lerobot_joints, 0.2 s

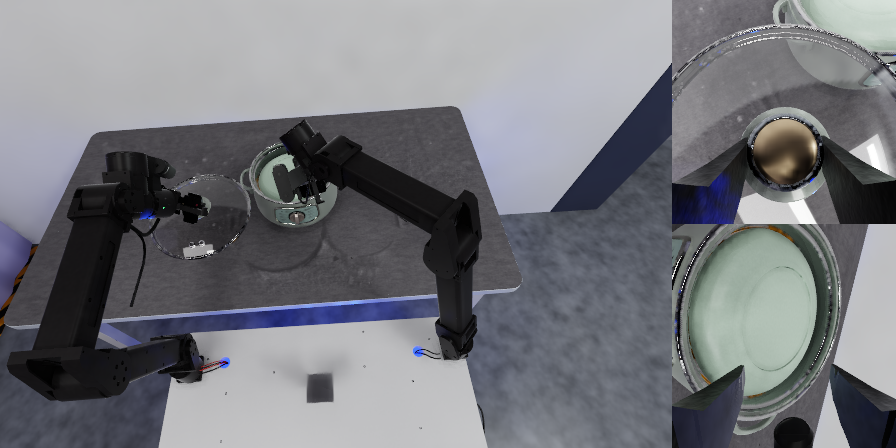R joints 44 108 103 -42 14 -71, 393 18 227, 64 28 -71, 68 22 70, 54. L joints 0 68 73 -59 15 18, 299 263 238, 57 -25 -78, -39 -92 1, 46. Camera -199 -40 860, 55 -2 -83, -7 -100 -3
{"right_j1.pos": 44.4, "right_j2.pos": 108.0, "right_j3.pos": 102.7, "right_j4.pos": -42.3, "right_j5.pos": 14.4, "right_j6.pos": -70.7, "right_grip.pos": 61, "left_j1.pos": -0.4, "left_j2.pos": 68.4, "left_j3.pos": 73.3, "left_j4.pos": -58.7, "left_j5.pos": 14.6, "left_j6.pos": 17.8, "left_grip.pos": 52}

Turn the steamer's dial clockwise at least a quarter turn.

{"right_j1.pos": 45.3, "right_j2.pos": 103.9, "right_j3.pos": 94.2, "right_j4.pos": -33.1, "right_j5.pos": 15.3, "right_j6.pos": -60.8, "right_grip.pos": 53, "left_j1.pos": -0.4, "left_j2.pos": 68.4, "left_j3.pos": 73.3, "left_j4.pos": -58.7, "left_j5.pos": 14.6, "left_j6.pos": 17.8, "left_grip.pos": 0}
